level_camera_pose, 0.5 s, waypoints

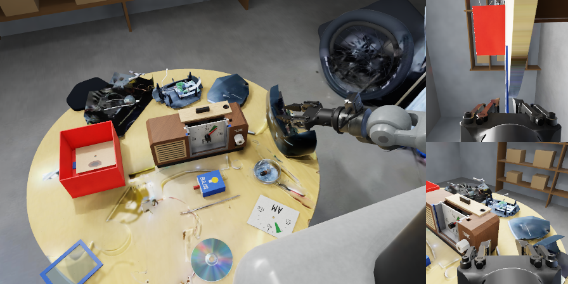R 219 697 663, -70 45 56, 59 -9 80, 46. L -378 887 187, -55 0 83, 0 100 0, 25. Camera 891, 0 79 62, 100 0 0
R555674416430545556559491580046 L406722297445500583500600500025

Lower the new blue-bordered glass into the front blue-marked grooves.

L405722298445500583500600500000
